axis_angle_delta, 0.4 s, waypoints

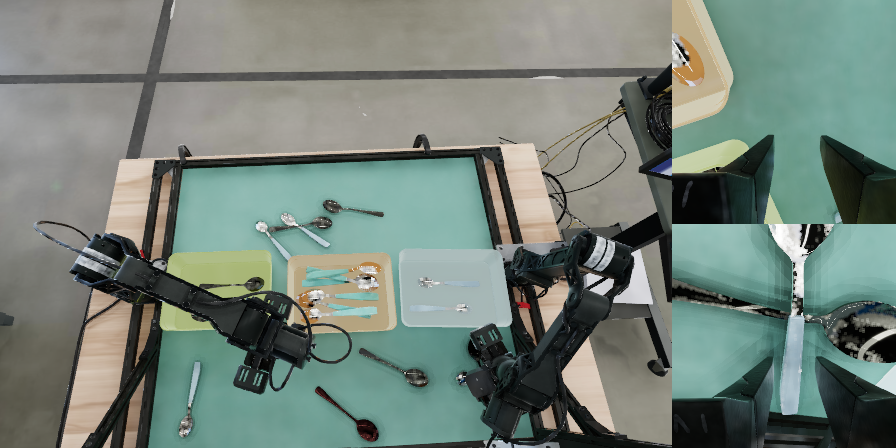R -204 -365 17, 21 -15 -97, 92 38 14, 27. L -157 146 103, -8 0 -100, -95 31 8, 30. Camera -254 4 988, 40 -2 -92, -5 -100 0

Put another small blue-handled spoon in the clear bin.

right position: 0.1 0.0 -0.4; rotation: -0.07 -0.97 0.22 0.1; gripper: 0.0
left position: -8.3 -9.4 -0.2; rotation: -0.61 0.18 -0.77 19.0; gripper: 3.0
